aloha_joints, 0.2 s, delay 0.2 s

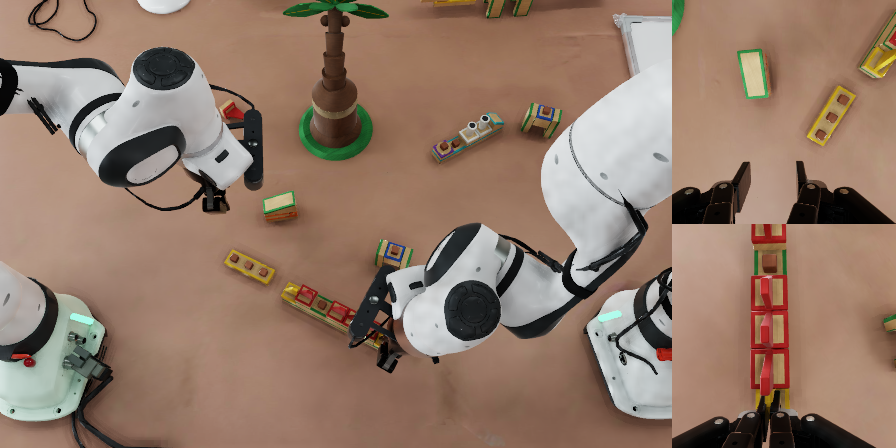R joints 58 13 29 -149 -65 167 86, -23 -76 55, 12 23 -97, 89 -46 0, 6. L joints -30 -19 -31 -158 -12 141 36, 202 208 164, 0 0 -100, -100 -7 0, 42. Camera -236 -6 1048, 40 2 -92, 0 -100 -2
[-0.518, -0.332, -0.546, -2.759, -0.210, 2.458, 0.631, 0.47, 1.004, 0.235, 0.504, -2.605, -1.132, 2.917, 1.497, 0.07]

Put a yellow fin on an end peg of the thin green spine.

[-0.518, -0.332, -0.545, -2.759, -0.210, 2.458, 0.631, 0.47, 1.016, 0.290, 0.483, -2.593, -1.172, 2.912, 1.528, 0.00]
